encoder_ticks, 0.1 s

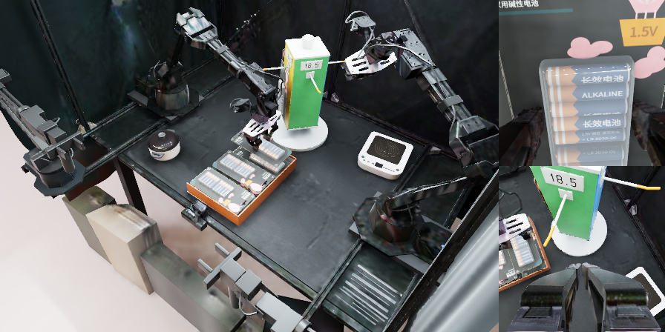R joints -27 -32 14 2 71 -1, 131 -191 355, 23 55 -80, 92 -39 -1, 0. L joints -2 27 -9 -1 74 179, -18 4 90, 0 6 -100, 100 1 0, 50. Camera -758 -557 963, 53 44 -73, 64 -77 0
1742,1688,2211,2065,2852,2040,0,2023,2358,1948,2042,2894,4083,50

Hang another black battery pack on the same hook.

1742,1688,2211,2065,2852,2040,0,2022,2334,1933,2038,2908,3848,37
